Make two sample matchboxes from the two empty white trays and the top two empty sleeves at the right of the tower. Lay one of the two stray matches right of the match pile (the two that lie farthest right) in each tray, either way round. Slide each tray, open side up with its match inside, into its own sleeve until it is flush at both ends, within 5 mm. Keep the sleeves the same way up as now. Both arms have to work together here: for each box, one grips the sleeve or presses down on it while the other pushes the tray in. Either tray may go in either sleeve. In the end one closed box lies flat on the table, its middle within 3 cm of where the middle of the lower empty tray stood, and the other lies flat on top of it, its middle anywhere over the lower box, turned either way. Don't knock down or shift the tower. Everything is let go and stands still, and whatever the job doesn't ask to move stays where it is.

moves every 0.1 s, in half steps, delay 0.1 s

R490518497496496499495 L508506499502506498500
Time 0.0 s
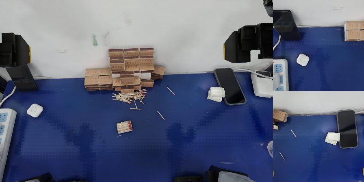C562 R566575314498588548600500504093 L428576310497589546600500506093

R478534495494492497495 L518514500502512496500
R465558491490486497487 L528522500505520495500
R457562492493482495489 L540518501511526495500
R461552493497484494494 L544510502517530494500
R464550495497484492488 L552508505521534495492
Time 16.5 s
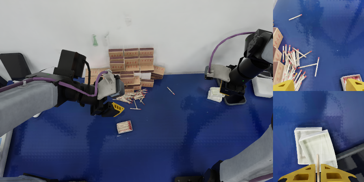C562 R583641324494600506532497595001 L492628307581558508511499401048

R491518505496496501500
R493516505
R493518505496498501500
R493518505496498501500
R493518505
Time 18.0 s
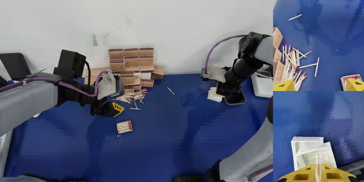C562 R582646325491600500530502595001 L492628307581558508511499401048

hold
hold
R502500500500500500514
R500502500500500500507
hold
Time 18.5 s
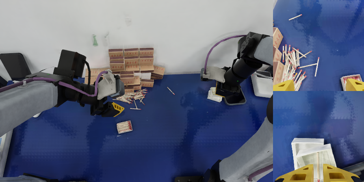C562 R582646325491600500530502595008 L492628307581558508511499401048

hold
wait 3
R502478500
R502454500502502500500
R506444499505508505500 L527496508
R512438498509516507500 L555494515498502500500
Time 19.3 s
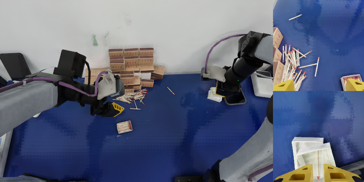C562 R582644325491600500530503595007 L492628307581558508510499401048

R515444494513522510500 L577490526
R521444497517528512500 L583486543504500499500
R522448499519530512500 L582484549506498499500
R514456500515524510500 L559486544508496499500
R512462500515524510500 L559488544508496499500
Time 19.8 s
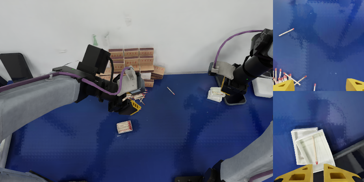C562 R585640325485599507540500591007 L507627308581559501505495400048

R512464500515526510500 L567490545508496499500
R516466498519528512500 L583490547508498499500
R514468498515524510500 L566490539508498497500
R514470502517524508505 L563494540508496497500
R515470506519526508505 L569496543508496497500
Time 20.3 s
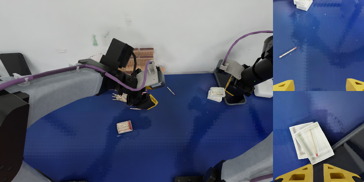C562 R587638324479597513552500585008 L520626312580560498502494400048

R519468506523530511500 L584498549508498497500
R519468508521524507500 L568498539508500497500
R521468511521524507500 L565500541508498497500
R519468510523526507500 L569504543508498497500
R523468509523530509500 L585508545508500497500
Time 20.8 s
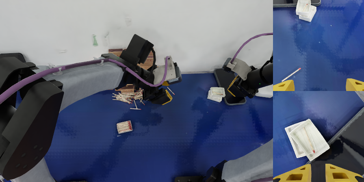C562 R589636324475594521563499578011 L533628317580560497500494400048

R519468508521524507500 L566508535508500497500
R521466513521524507500 L564512534506498497500
R519466512523526507500 L568512539506498497500
R523466509523530509500 L585514545506498497500
R521466509521524507500 L564514532506498499500
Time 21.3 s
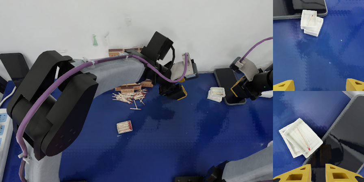C562 R592635323472591531573500568011 L547630322580559495498495400048

R523466513523524507505 L561522524
R521466513523526507505 L562526522504498501500
R521466511523526507500 L569530525
R523464511522524505500 L560532518
R523464513522522505500 L545534512
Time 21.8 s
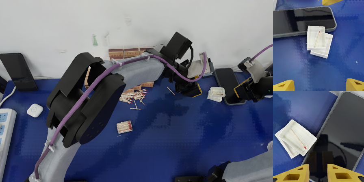C562 R594634323471587540582502557015 L561634325581558494495497400048

R521466513522520505500 L535528512
R519466510520520503500 L530524514
R517466510518518500500 L527522513
R517466510518516500500 L523520511
R517466510518514500500 L521518511
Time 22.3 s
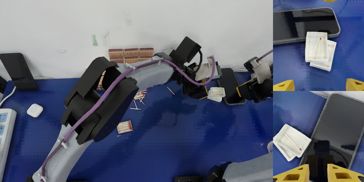C562 R596633323471584547587503549015 L568637325580559494496496400048

R517468508516514500500 L521518511
R515470508516510498500 L517516512
R517468508518514498500 L511514511
R519466506520518501500 L506512513
R519466506518516500500 L504510513
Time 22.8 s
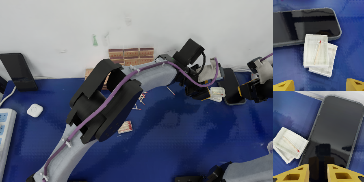C562 R597633323471581551590505544015 L570639325580559494496496400048

R517466510516512498500 L504510513
R513468512515508496500 L504510513
R511468509513506494500 L505508511
R511470507513504494500 L505504509
R511470507513504494500 L505496507
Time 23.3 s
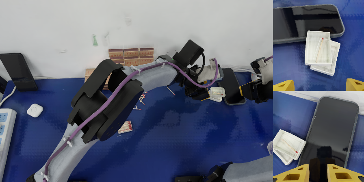C562 R598632324472580554592505540015 L570641326579561495497495400048

R509474507511504495500 L505492507
R507484505506502497500 L505490505
R504496502 L506492503
L504496502
hold
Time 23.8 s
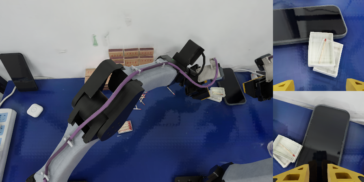C562 R599629325475578558592501538015 L570640327580560496498497400048

hold
hold
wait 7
L511512495498502500500
L521520495500504500500
L525526493
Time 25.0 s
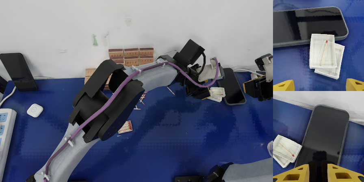C562 R600629325475577558592501538015 L572641327580559496497498400048

L521522491498504500500
L519512492500504500500
L518502498
L518498500502504496500
L517504496
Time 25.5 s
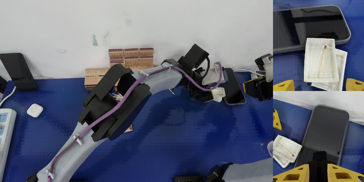C562 R600629325475577558592501538015 L576644326581559495495498400048

L515510494
L515510494
L509506495
L504502497
hold
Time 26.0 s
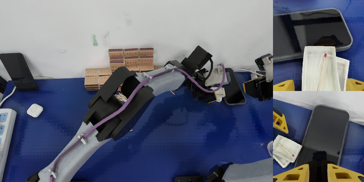C562 R600629325475577558592501538015 L579646326581558494494499400048

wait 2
L498500500500502500494
L498500500500502500494
L498502500500502500489
L498502498498500500489
L498504498498500502489
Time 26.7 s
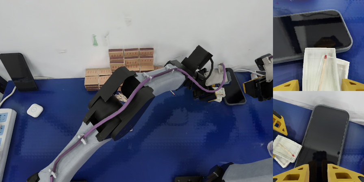C562 R600629325475577558592501538015 L579645326581558494494499400036

L498502498498500500489
L498502498498502500489
L498502498498502500489
L498502498498500500494
L498502498498500500494
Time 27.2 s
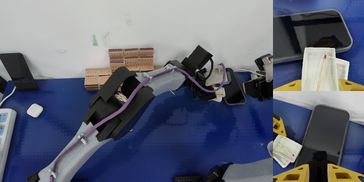C562 R600629325475578558592501538015 L579645326581558494493499400031

L496478499502500498494
L496452499505500495504
L479446493505500495500
L459436489505498495500
L434436483505498495500
L421434486507496493500
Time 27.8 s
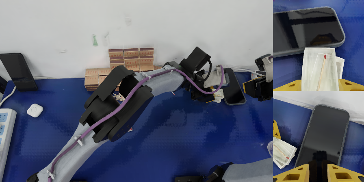C562 R600629325475578558592501538015 L576645323580559493493497400031

L414430495509494491500
R488502500 L413428501511494489500
R476504501498498498500 L417426502516494488500
R466506500496496498500 L420426498516496486500
R473498505 L445430501516498486500
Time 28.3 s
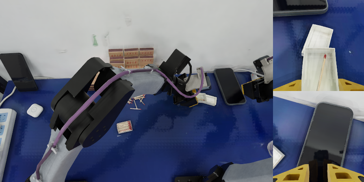C562 R598631324473578557592503539015 L558644318579561494498493400031

R463494507499496492500 L444430499516500486500
R453494508498496488500 L436434496516500488500
R438494508498494486500 L417440487515498490500
R458486511502496486500 L438440496515498490500
R462488511502498486500 L440440496516498488500
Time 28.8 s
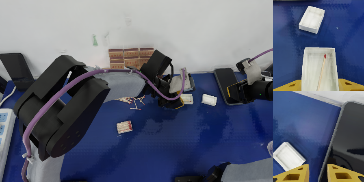C562 R586634323469581550589506545015 L544640316579561497501493400031

R458492513500498484500 L434444494515500490500
R438496512498496484500 L415450485513498492500
R456490513502498486500 L435450492513500492500
R460490513502500486500 L435450490513500492500
R458492515502500484500 L430456483513500494500
